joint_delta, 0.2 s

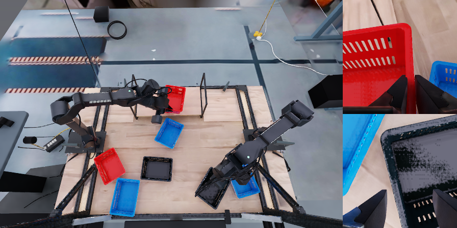R joints 34 88 62 -55 -8 -97, -186 -226 111, -22 4 -97, -65 74 18, 34. L joints 23 95 66 -14 19 31, 126 18 180, -2 -77 -64, -96 19 -20, 5. Camera -258 14 916, 44 0 -90, -1 -100 -1

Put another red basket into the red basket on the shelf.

R493502499495497454501 L512493493504483486495
